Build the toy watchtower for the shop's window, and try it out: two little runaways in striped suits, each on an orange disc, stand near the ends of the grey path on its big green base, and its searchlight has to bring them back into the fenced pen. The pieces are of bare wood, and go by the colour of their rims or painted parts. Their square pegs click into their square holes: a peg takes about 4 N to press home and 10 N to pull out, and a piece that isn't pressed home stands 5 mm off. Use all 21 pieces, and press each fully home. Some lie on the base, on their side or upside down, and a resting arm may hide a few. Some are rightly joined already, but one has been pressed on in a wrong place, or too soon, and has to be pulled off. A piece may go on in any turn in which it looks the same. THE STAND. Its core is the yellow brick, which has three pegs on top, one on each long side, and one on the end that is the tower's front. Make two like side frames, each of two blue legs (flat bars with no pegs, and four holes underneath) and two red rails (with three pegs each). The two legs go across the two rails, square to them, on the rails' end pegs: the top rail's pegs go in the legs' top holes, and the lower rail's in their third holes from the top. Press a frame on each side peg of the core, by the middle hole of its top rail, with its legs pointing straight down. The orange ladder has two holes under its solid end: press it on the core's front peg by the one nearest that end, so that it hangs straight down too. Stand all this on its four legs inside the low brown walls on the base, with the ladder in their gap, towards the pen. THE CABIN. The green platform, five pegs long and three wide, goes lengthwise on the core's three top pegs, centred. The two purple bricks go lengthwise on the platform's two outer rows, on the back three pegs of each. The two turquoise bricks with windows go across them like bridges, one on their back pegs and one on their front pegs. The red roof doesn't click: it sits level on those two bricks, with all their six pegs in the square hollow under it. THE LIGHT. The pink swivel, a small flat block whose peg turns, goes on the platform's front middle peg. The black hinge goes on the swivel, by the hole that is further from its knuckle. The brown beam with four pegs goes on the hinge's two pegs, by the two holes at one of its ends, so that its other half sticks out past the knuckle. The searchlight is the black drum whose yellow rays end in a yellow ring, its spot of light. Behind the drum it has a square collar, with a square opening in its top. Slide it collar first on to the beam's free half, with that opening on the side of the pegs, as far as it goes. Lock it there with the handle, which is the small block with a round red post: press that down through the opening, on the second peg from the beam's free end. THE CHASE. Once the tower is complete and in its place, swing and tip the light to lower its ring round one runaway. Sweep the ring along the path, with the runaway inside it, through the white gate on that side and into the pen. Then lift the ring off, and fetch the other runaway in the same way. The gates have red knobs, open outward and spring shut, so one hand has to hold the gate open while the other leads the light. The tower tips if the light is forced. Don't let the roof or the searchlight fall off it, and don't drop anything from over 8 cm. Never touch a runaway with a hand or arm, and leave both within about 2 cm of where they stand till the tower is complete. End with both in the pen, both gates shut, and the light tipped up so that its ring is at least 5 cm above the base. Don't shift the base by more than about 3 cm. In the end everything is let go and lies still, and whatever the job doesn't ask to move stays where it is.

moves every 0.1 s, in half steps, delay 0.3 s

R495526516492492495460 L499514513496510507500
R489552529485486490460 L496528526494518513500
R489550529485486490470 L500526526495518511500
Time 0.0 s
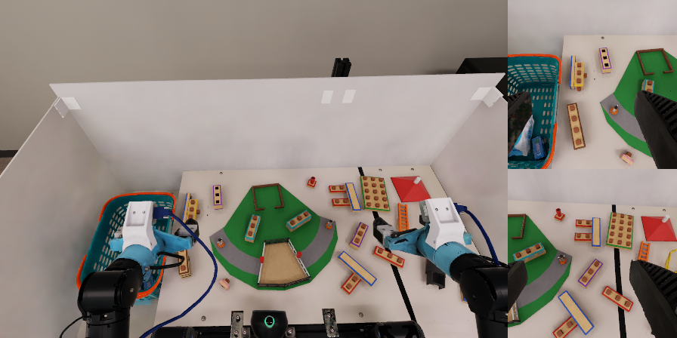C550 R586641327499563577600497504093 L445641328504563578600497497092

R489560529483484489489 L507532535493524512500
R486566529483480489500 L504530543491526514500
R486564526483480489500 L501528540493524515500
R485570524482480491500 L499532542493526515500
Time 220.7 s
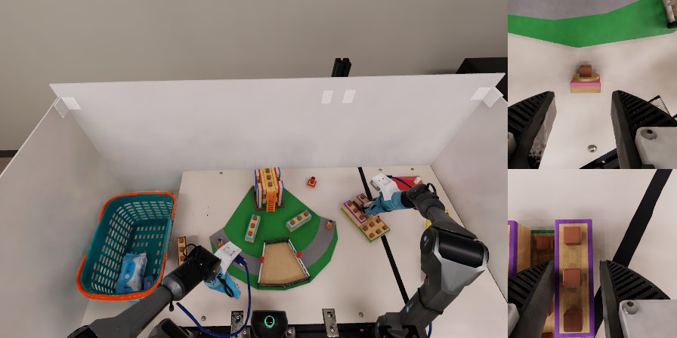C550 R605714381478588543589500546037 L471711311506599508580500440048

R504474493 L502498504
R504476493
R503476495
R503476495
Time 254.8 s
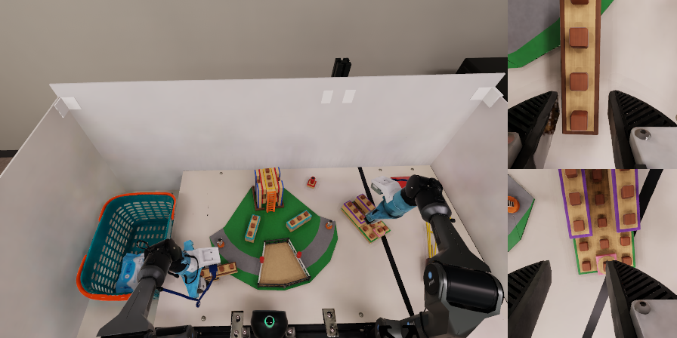C550 R597694356493598518594500534049 L457713319526596508523502403043

R421492505503512492500 L445434520521480516500
R441492503503510495500 L455448515516484512500
R443494504504510493500 L450448516516484512500
R435498506504512493500 L439444518516482512500
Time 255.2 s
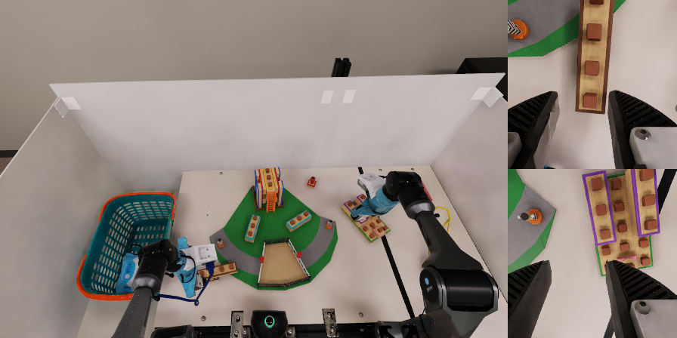C550 R586692356498599517596498528049 L453707320522596515528509404043

R421500509505514492500 L429434524519480514500
R441502508503510495500 L444448517516486512500
R442506506503510495500 L445450515516486512500
R435506506506510494500 L441446515518482513500
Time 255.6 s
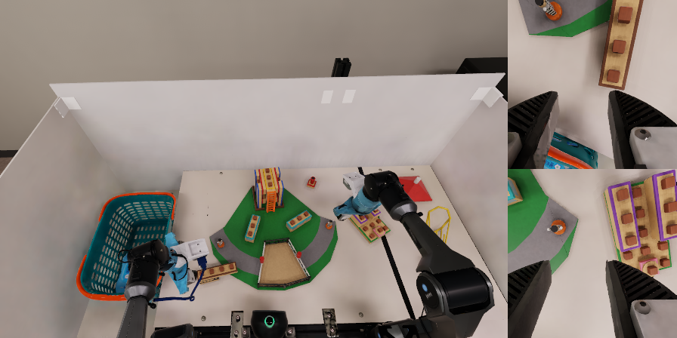C550 R575690357502598519597494522049 L446699323515596525537518409043

R422506508507514493500 L432436519523478517500
R442506506505510496500 L447450514518484513500
R441506508507510497500 L445448515517484515500
R435506509509510496500 L440442517520482517500
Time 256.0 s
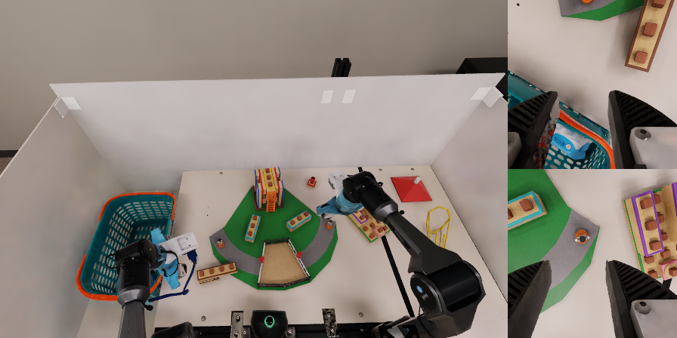C550 R564690358505597522598491516049 L438693326509594533544526414043

R421504509514512497500 L430432522524478518500
R439504507511508497500 L444444517519482514500
R438504508512508500500 L442442520521480516500
R429504512513510501500 L438438520523478517500
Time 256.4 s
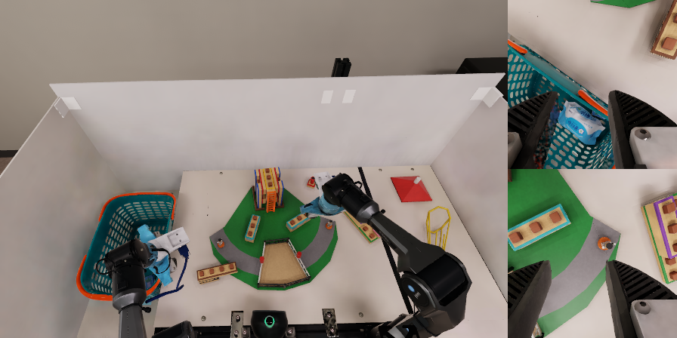C550 R553690359508596526599490510049 L431687328501592540550535420043

R418502514518512502500 L427428523526474519500
R436504512513508501500 L442440518521480516500
R436504512515506502500 L440438517521480516500
R428502514518506504500 L437436517523478517500
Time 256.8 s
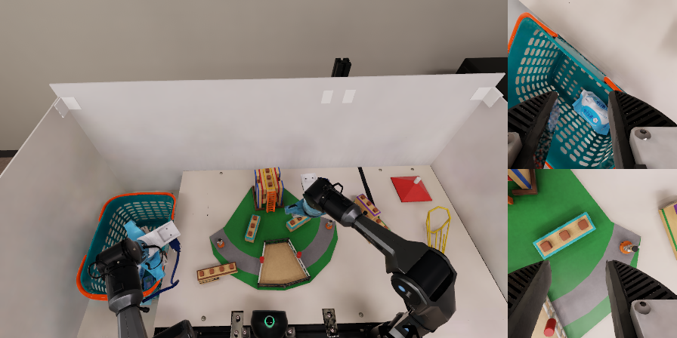C550 R542690359509595531599489503049 L424680331492588547555544429043

R415500515522508507500 L428428521526476519500
R432502511516506505500 L443440516521480516500
R432506511516506505500 L441440515521480516500
R426512513516506505500 L437436514521478516500
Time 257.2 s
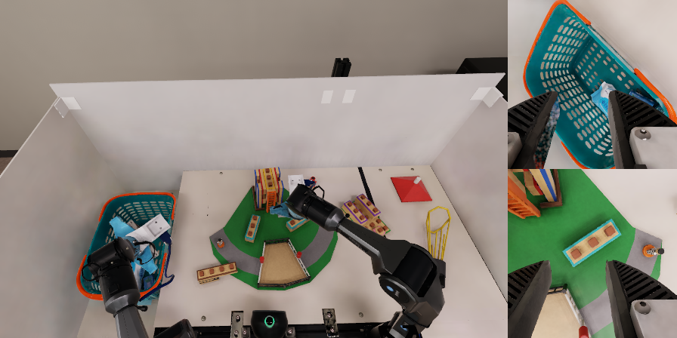C550 R531690360509592538600491497049 L416674334483582554559553439043

R416516513519508507500 L427428518524474518500
R434512511515506507500 L441442515518480516500
R438526508514510504500 L441440515519480514500
R435536509515514502500 L436436516521478516500
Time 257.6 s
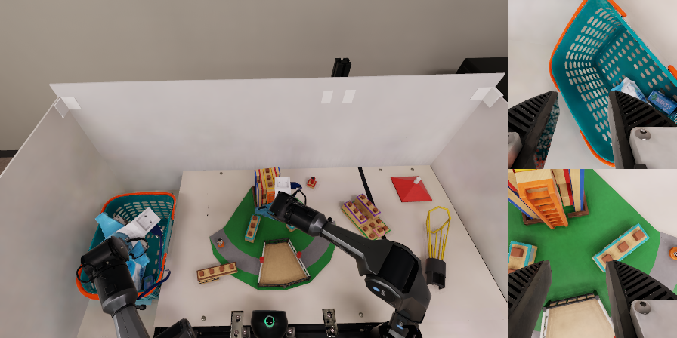C550 R518692362508588546599495491049 L407666337471574560561563452043

R434546511516516501500 L430430517523476517500
R449538506512512500500 L443438512519480514500
R462536504510510499500 L462454504512486510500
R471532505510510499500 L477468500509492508500
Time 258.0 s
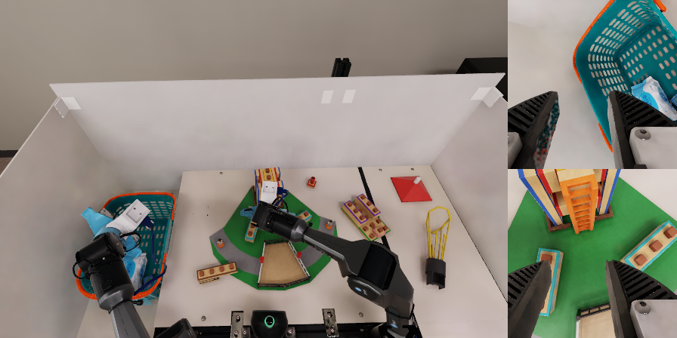C550 R509695363509586551599499485049 L401660340463569563562569461043

R475530506510510499500 L482476498505494508500
R477530502508508498500 L484476499505494508500
R482524503508506498500 L485476498505496508500
R485520502507504497500 L487476499506496506500
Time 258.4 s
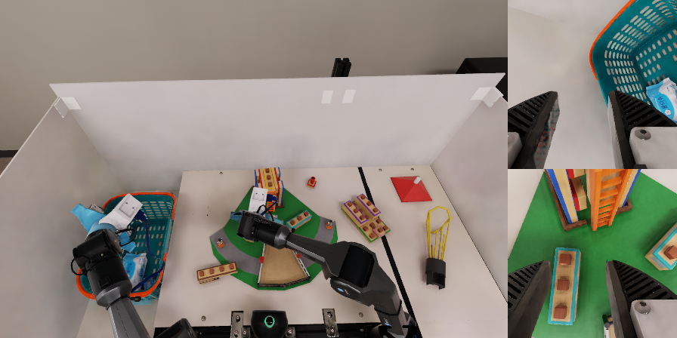C550 R502701363511583554598501478049 L397657341458565564562572468043

R487518501507504497500 L490480501506498506500
R489516503505504496500 L493484500
R490516501505504496500 L495492497
R490516501506504494500 L498494496
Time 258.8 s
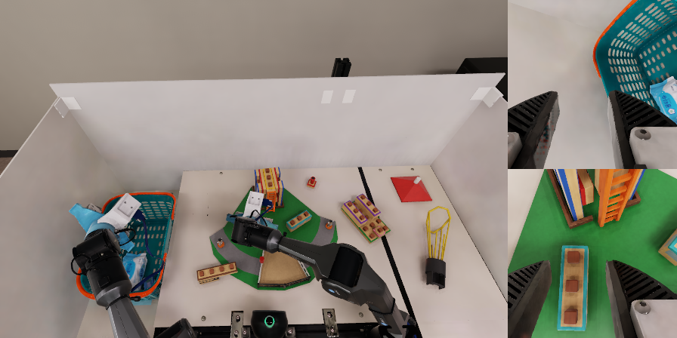C550 R499705364513582556597503474049 L395655341456563564561573470043

R493512500505502496500 L499496497
R496508500
R498504499
hold
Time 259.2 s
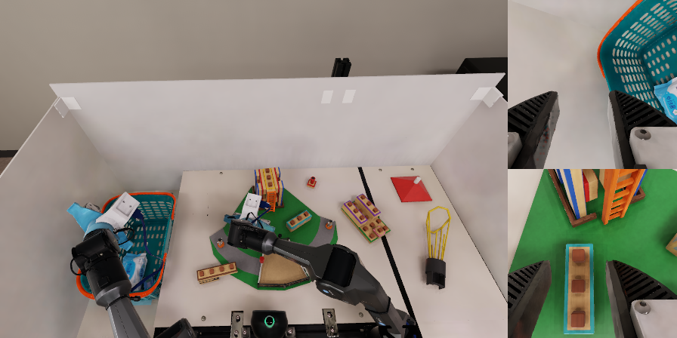C550 R497708364515580558596503471049 L395654341455562564560574471043

hold
hold
hold
hold
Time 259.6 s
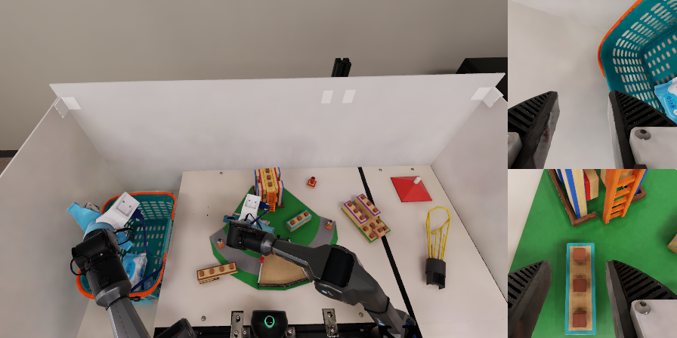C550 R497708364515580558596503471049 L395654341454562564560574471043

R499518497499500497500
R498532496
R498532496
R498534496499500497500
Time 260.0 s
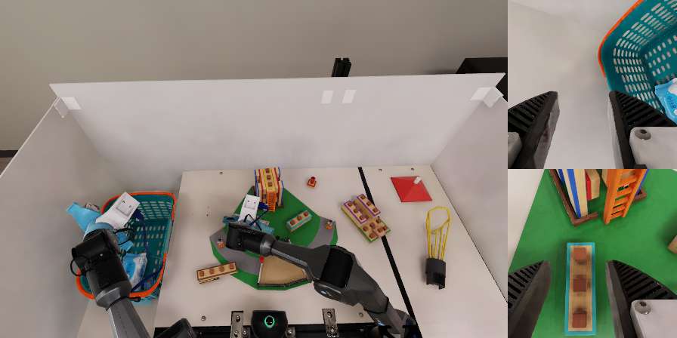C550 R497708364516579559596502472049 L395654341454562564560575471043

R498532499
R498530499
R498528499
R498526499
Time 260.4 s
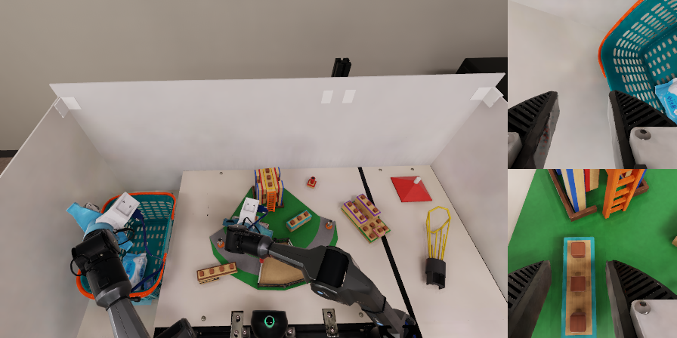C550 R497712364518579559596500470049 L395654341454562564560575471043

R499526497
R499522497
R499520497
R498518499
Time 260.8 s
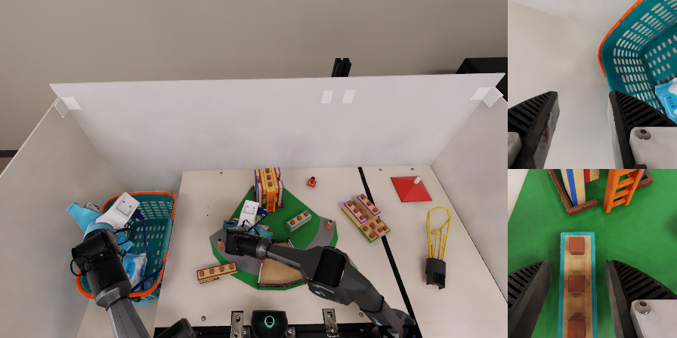C550 R497716364518579559595500470049 L395654341454562564560575471043

R498514499
R499510497
R499508497
R499508497
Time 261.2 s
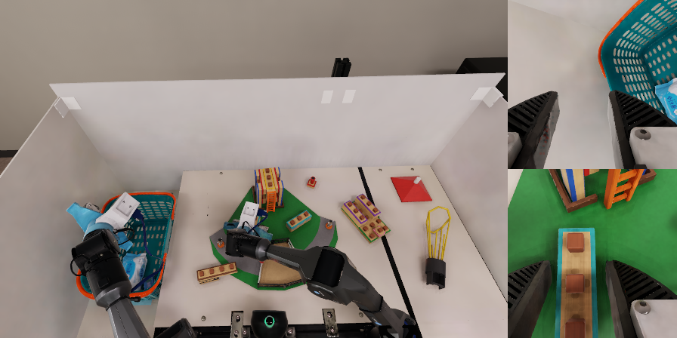C550 R497718364518579559595500470049 L395654341454562564560575471043

R499506497498498499460
R500504500498500499460
R500502500498500499464
R500502500500500500470
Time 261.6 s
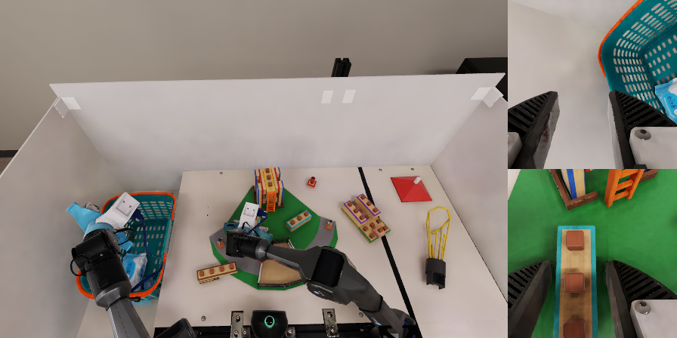C550 R497719364518579559596500471036 L395654341454562564560575471043

R500502500500500500470
R500502500500500500469
hold
hold
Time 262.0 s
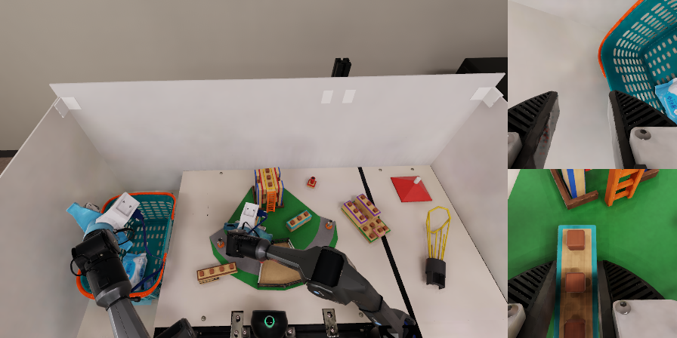C550 R497719363518579558596500471031 L395654341454562564560575471043

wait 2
R510478499496508502490
R521456501493514507490
R546424498492522516490
R568394500493524526490
R591382503495528530490
R603388498498532529490
R601422497496532521490
R595450496495530516490
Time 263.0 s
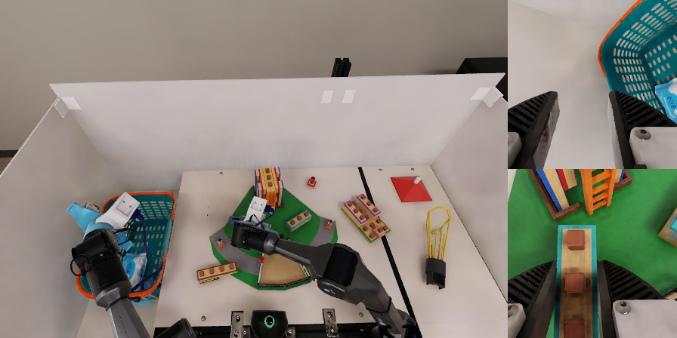C550 R503709363516583553592506462031 L395654341454562564560575471043

R594468497494528510490
R569480496496520507490
R569486499495520504490
R575492500494522501490
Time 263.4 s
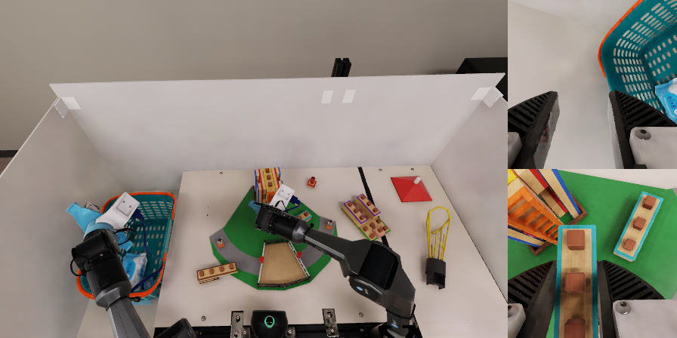C550 R518697363515585550584515448031 L395654341454562564560575471043

R589496501493526500490
R572494502496522500490
R572494502496520500490
R578494504497520498490
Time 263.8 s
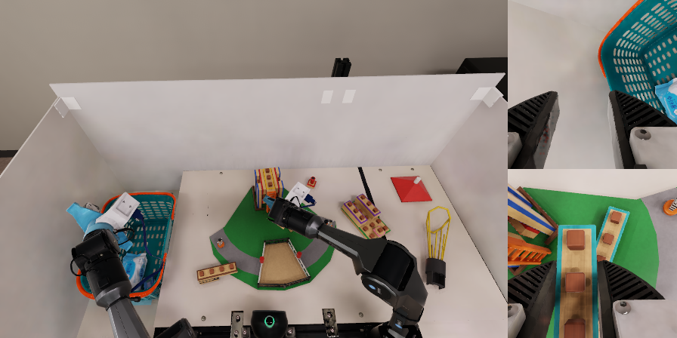C550 R529696363520587545578514439031 L395654341454562564560575471043

R588494506497522498490
R571492504497518498490
R571488507498518499490
R576486510499516497490
